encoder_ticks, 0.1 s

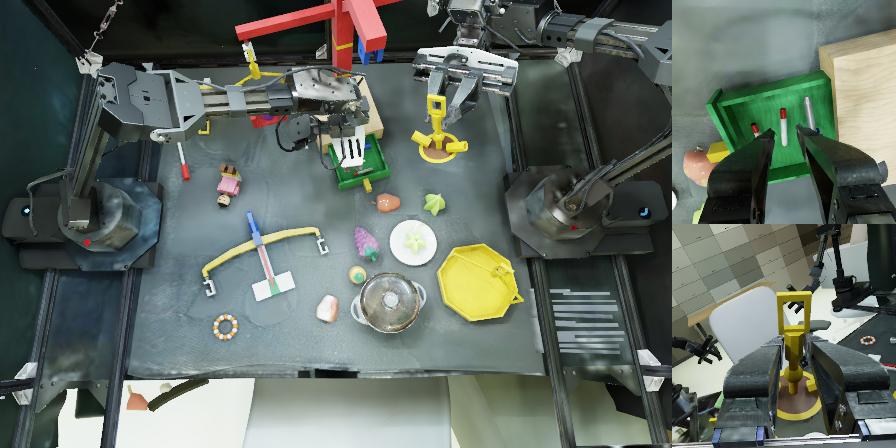R joints -51 0 31 86 109 -101, 50 -156 331, -86 50 11, 45 83 -33, 15. L joints 16 39 -22 0 72 -171, 139 -40 48, 0 0 -100, 100 9 0, 16. Camera -257 -3 828, 29 0 -96, -2 -100 0
1471,2043,2401,3025,3292,903,15,2227,2496,1800,2052,2867,103,16

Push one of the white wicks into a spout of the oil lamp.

1471,2043,2401,3025,3292,903,0,2227,2506,1807,2053,2851,102,15
